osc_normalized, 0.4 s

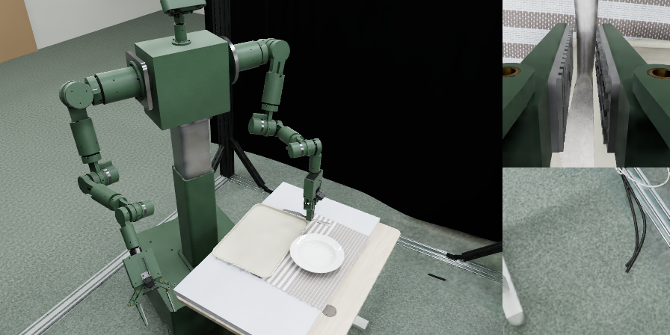R 654 -415 120, 71 0 -71, -2 -100 -2, 85. L 484 318 73, 1 0 -100, 46 -89 0, 11. Base. Camera 1535 -650 1282, -69 45 -56, 54 84 0

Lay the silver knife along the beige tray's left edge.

[0.000, 0.000, 0.000, 0.000, 0.000, 0.000, -1.00, -0.445, -0.237, -0.019, 0.003, 0.007, -0.014, 1.00, 0.000, 0.000, 0.000]
